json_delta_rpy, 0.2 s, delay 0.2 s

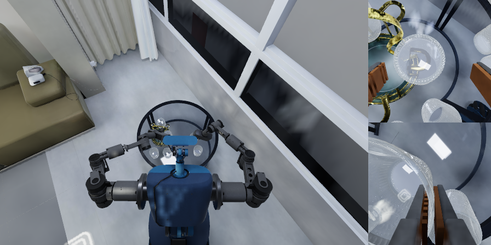R 476 -151 149, 16 21 -96, -20 -95 -24, 4. L 480 128 222, 43 -45 -79, -45 -86 24, 68. Camera -93 0 1500, 47 -2 -88, 1 -100 2

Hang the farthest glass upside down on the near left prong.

{"right": {"position": {"x": -6.1, "y": 15.3, "z": 40.4}, "rotation": {"roll": 12.3, "pitch": 2.9, "yaw": -5.3}, "grip": 0.00}, "left": {"position": {"x": -1.3, "y": -4.3, "z": 27.3}, "rotation": {"roll": -12.9, "pitch": 1.2, "yaw": 3.6}}}
